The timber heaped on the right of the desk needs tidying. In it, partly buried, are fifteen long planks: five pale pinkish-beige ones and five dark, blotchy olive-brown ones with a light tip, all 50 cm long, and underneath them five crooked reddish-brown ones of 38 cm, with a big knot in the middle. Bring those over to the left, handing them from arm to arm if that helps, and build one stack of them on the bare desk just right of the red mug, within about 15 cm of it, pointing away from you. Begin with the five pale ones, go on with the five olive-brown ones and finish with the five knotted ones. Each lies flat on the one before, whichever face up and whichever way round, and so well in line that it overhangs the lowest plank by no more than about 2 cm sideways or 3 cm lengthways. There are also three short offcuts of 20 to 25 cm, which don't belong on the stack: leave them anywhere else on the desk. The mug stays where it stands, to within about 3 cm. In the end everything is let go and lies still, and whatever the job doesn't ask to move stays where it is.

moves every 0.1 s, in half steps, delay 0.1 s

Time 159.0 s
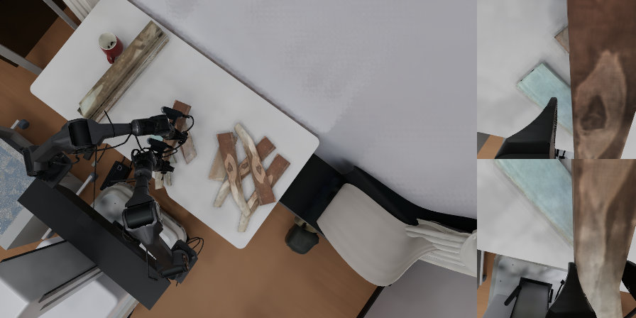C585 R419838272500600499595500467048 L431840303499600499594501466087

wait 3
L499500498500500500460
L500500500500500500460
L500500500500500500460
L500500500500500500460
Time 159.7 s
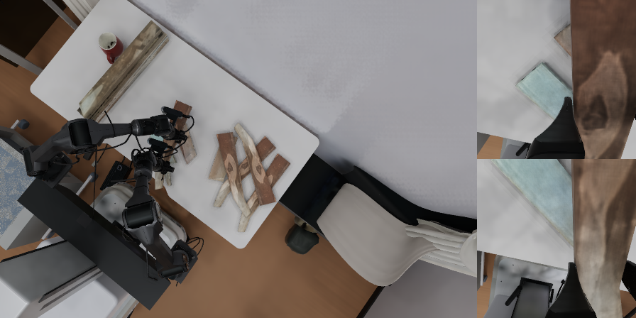C585 R420838272500600498594499466048 L431840303499600499594501466060

L500500500500500500460
L500500500500500500460
hold
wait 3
R500500500500498500540
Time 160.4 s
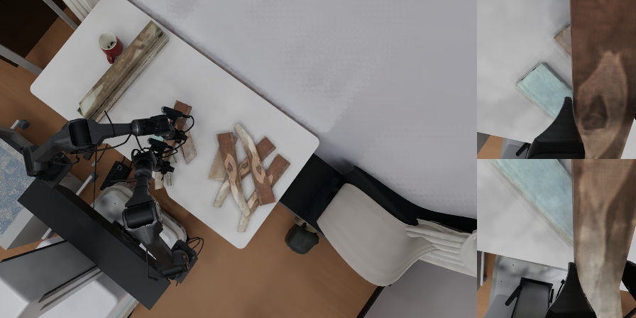C585 R420838272500600498594499466048 L431840303499600499594501466060

R500500500500498500540
R500500500500500500540
R502502499500504500527
R503502498500504500511
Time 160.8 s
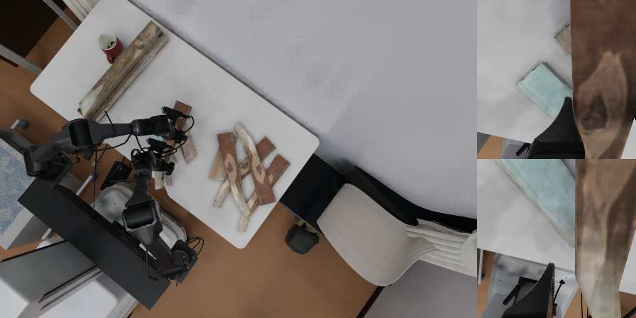C585 R419838272500600498595499469096 L431840303499600499594501466060

hold
hold
hold
hold
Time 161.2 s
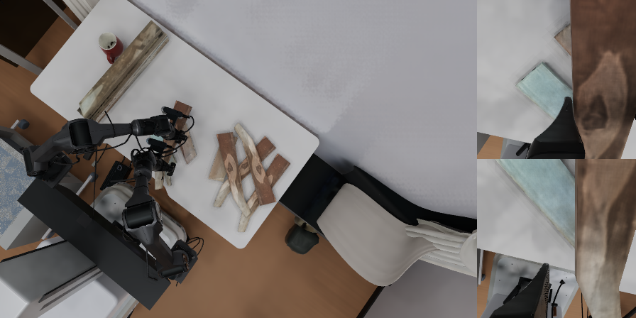C585 R419838272500600498595499468099 L431840303499600499594501466060

R502488496
R504476495 L498498501
R526466488500496500500 L488494517500502500490
R547460480500492500500 L477488532500504500490
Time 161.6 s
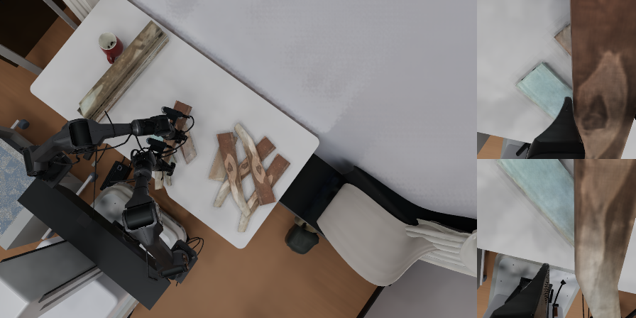C585 R420836273500600500595500468099 L431840303498600499594501466060

R586478461497484500500 L454478565500508500490
R610496450496478498500 L438468594502512499490
R628516444497472500500 L425460616502514499490
R633524447500470500500 L418458624503516498490
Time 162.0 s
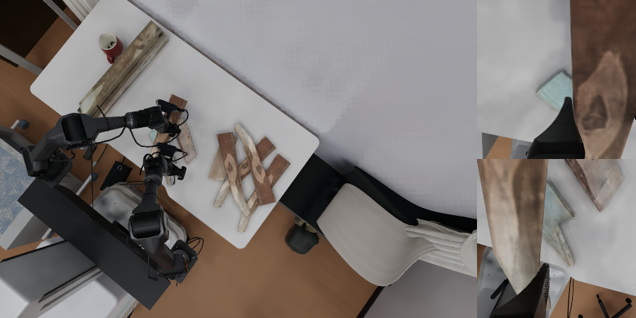C585 R436834265500600497597499477099 L422837315498600499592502462060

R637526449503470500500 L414456625503518498490
R636526451503470500500 L411456625504520499490
R636524451503470500500 L411458625503520500490
R636524451501470502500 L408460624503520500490
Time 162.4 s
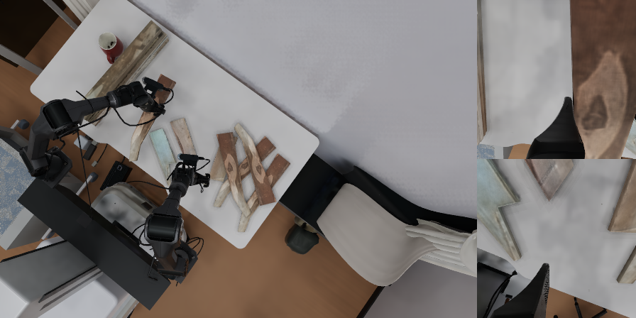C585 R459838256500600498600500492099 L409831335500600500589500454060

R637526449501470502500 L408466624501520502490
R636532445500470500500 L407470625501522502490
R632534443498470501500 L407476625503522500490
R629532445498470501500 L405488624501520502490
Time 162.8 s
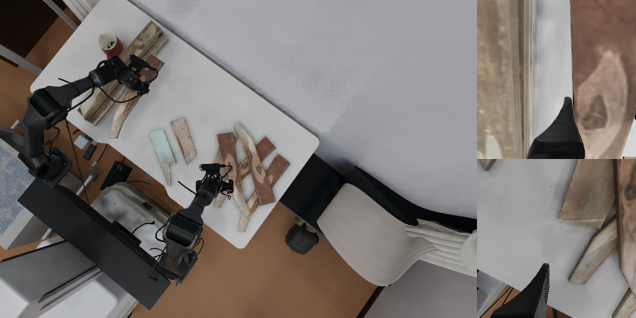C585 R482843247499600498600501507099 L395826356500600502584500445060

R613524460501474502500 L411500612500518503490
R593518470503478500500 L417506603498518504490
R555512484501486502500 L436506575497514502490
R530508493500492500500 L452504553496512501490
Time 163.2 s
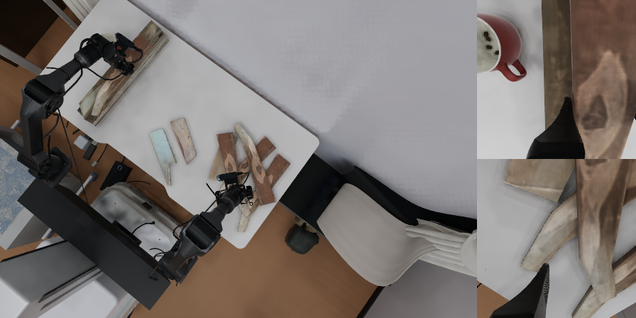C585 R498846241499600498598501519099 L382826375500600503579502438060

R512504499 L474502525496506501490
R504502502 L489502506
R504502502 L496502498
R504502502 L498502497
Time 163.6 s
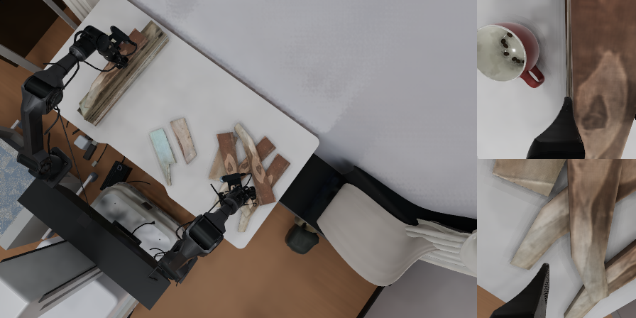C585 R499846241499600499598501520099 L379826378500600502578501437060

L498502497
L498502497
L498502497
hold
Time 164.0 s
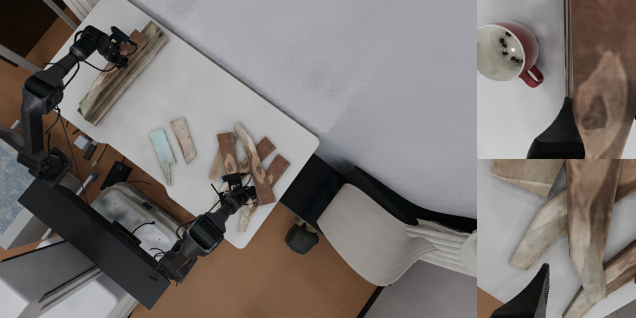C585 R500846241499600499598501521099 L379826378500600501577501437060

hold
hold
hold
hold
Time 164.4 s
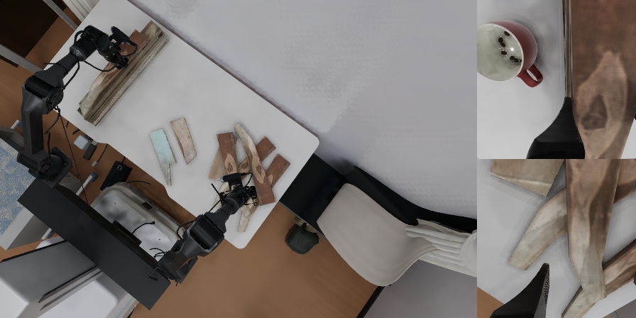C585 R500846241499600499598501521099 L379826378500600501577501436060

hold
hold
R499516498500500500474 L498514501
R499532498502500499474 L498528501
R500530500502500499485 L498526501
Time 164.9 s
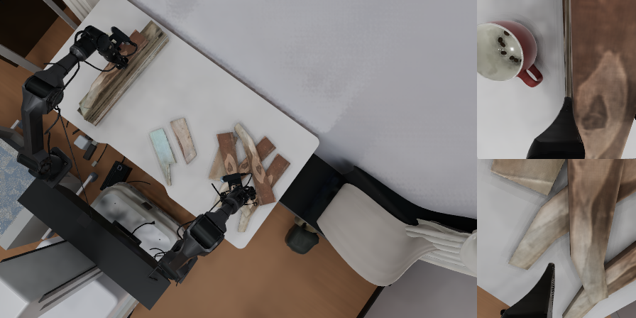C585 R499848240498600497598503521075 L379827377499600500577500436060

R504528502 L500526500
R503526500 L501522502
R503528500 L501520502
R504524502 L501518502
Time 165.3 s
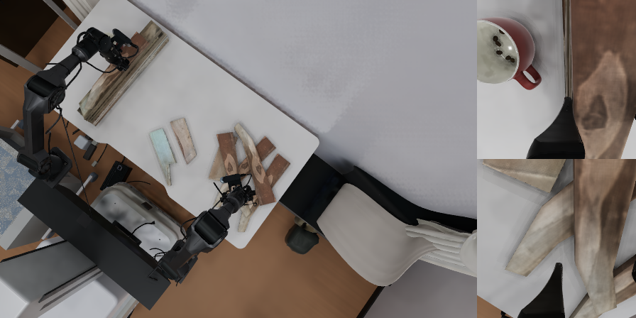C585 R499853240497600497598503521074 L379831377499600499577500436060

R504520505 L501516502
R504516505 L500516500
R505516506 L499514498
R505518506 L499514498
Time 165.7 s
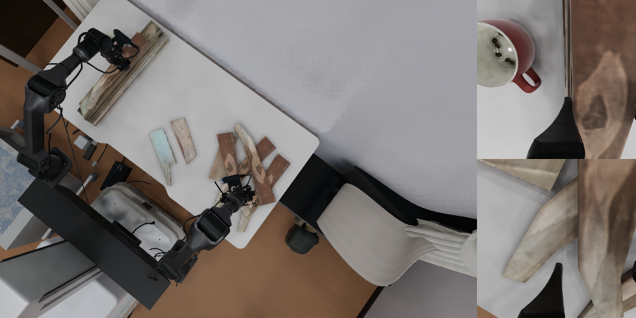C585 R498856239497600497598503521074 L379831378500600500577500436060

R506514508 L498512497
R506508508 L498512497
R506502508 L498512497
R505500506 L498512497
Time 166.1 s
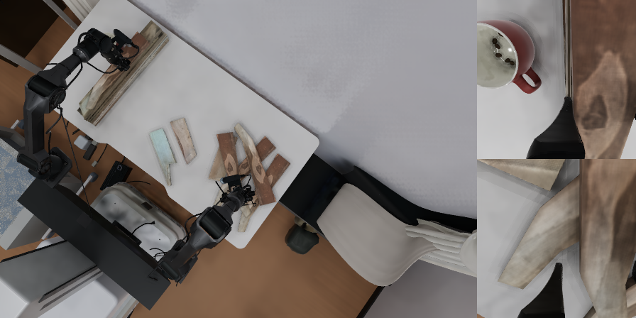C585 R498858239497600497598503521074 L379831378500600500577500436060

R505500506 L498512497
R504500505 L499510498
L499510498
L498510497
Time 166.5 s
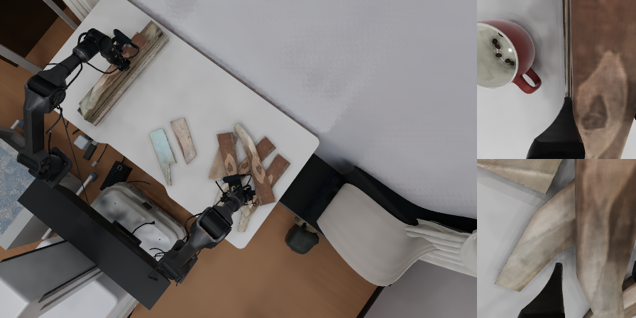C585 R499858240499600498598502521074 L379831378500600501577501436060

L499510498
L499510498
L499510498
R499500498500498500460 L499510498500498500528
R499500498500498500460 L499510498500498500528
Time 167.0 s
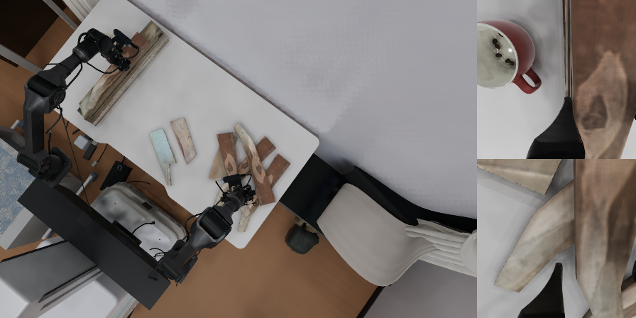C585 R499858240499600499598502521060 L379832378500600501577501436064

R499500498500500500460 L499508498500500500524
R499500498500500500460 L500498500500500500505
R499500498500500500460 L501488504
R499500498500500500460 L501488504
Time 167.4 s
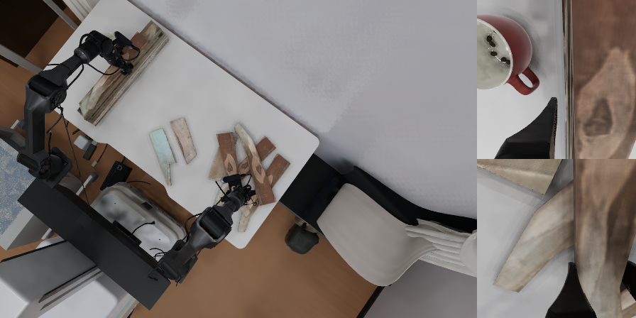C585 R499858240499600499598501521048 L378834377499600500577500436087

L501490504
L501482504
L501476504
R499498498 L507460492
R499496498 L512446483500498500500
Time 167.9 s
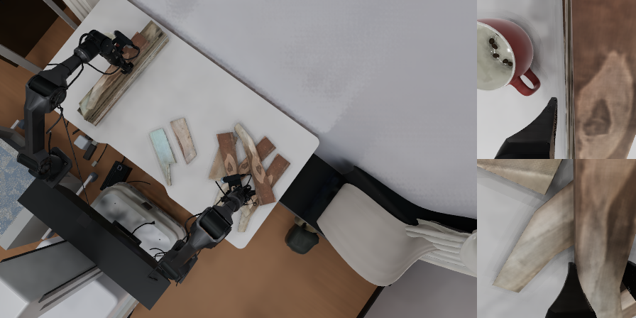C585 R499858240499600499598501521048 L379832377500600501577501436087

R499480498 L528444457500494500500
R497466500 L542452433498490501500
R485446506499504498490 L561472409498488501500
R471434514499508498490 L569488396497488502500
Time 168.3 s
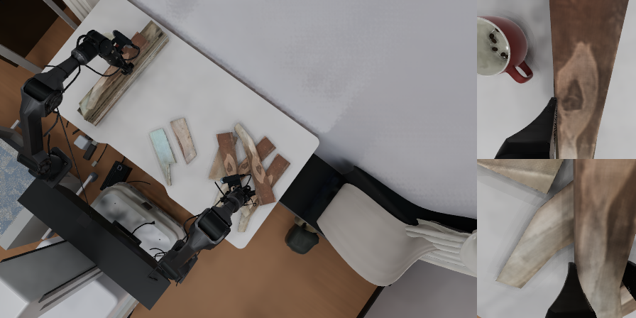C585 R499854240499600499598501521048 L385824370500600501580500440087

R435440526499516498490 L571498392497486502500
R408450537497518500490 L573500395498486501500
R382464546498524501490 L574502399502486499500
R370472550498526501490 L573504400502486499500
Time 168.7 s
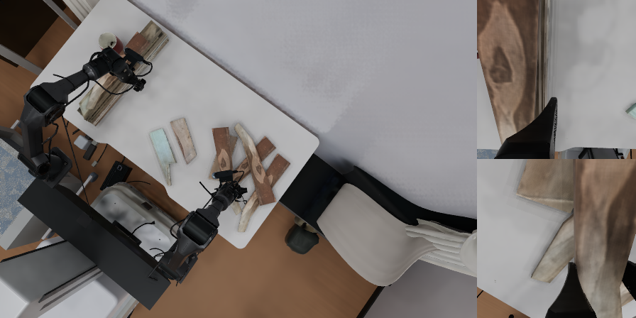C585 R486846246500600498599500513048 L397824351499600498584500446087

R364476555500530500490 L571508399502486499500
R364476555500530500490 L571508399502484499500
R364476555500532500490 L571510399500484500500
R365474557500532500490 L573510400500484500500
